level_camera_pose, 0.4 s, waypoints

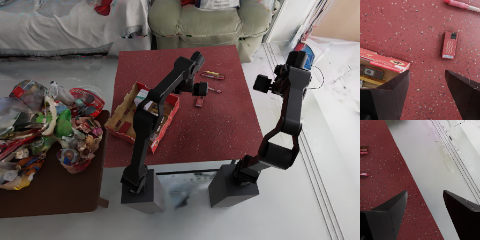R 397 658 509, 20 86 46, 92 -1 -39, 50. L 26 750 569, 2 97 23, 99 1 -12, 48. Camera 879, -1 87 49, 100 1 0
R599664377520586546592499461050 L506687392502597523599501488048

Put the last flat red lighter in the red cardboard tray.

R599664377520586546592499461051 L524700397505598521597499477050
